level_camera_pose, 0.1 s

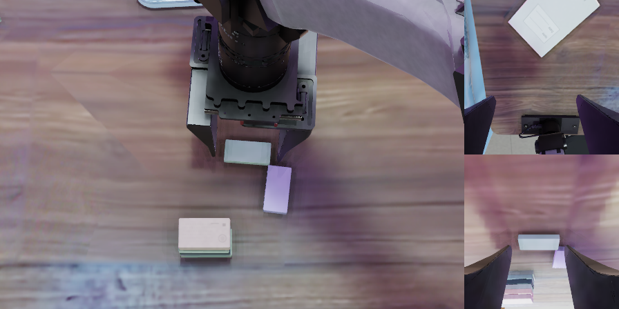R 23 687 260, 0 100 -2, 100 0 -7, 57. L -385 401 277, -1 89 45, 100 0 3, 87. Camera 708, 1 94 34, 100 -1 0
R506672315500600498600500493057 L404600319499589545600500503087

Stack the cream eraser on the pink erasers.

R506673315502600499600498492058
